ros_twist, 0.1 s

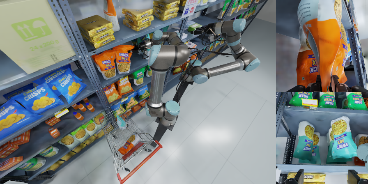R 130 -283 393, 87 -26 -42, 28 96 -1, 79. L 584 46 225, 68 70 -22, -69 71 12, 22. Camera 5 788 844, 32 -50 -81, -84 -54 0

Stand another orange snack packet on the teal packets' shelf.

right_twist: {linear: {x: 0.000, y: 0.000, z: 0.000}, angular: {x: 0.00, y: 0.00, z: 0.00}}
right_gripper: {position: 0.080}
left_twist: {linear: {x: 0.003, y: -0.001, z: -0.004}, angular: {x: 0.00, y: 0.00, z: 0.00}}
left_gripper: {position: 0.056}
